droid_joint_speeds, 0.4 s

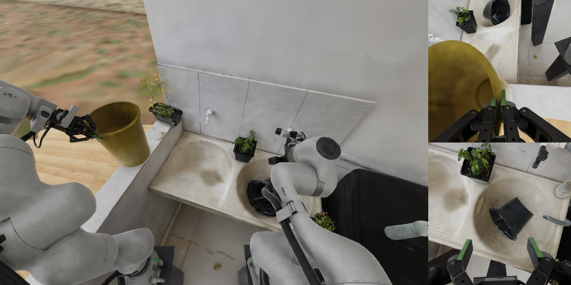R joints -4 -64 -8 -161 -4 125 -5, 342 -366 398, 46 0 -89, -1 -100 0, 91. L joints 16 -13 22 -103 -31 73 142, 401 446 523, 10 -63 -77, -94 20 -28, 9. Camera -117 -41 1072, 66 -1 -75, -1 -100 0

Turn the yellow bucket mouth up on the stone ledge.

[0.00, 0.00, 0.00, 0.00, 0.00, 0.00, 0.00, 0.00, 0.00, -0.03, -0.02, -0.10, 0.03, 0.09, 0.04, 1.00]
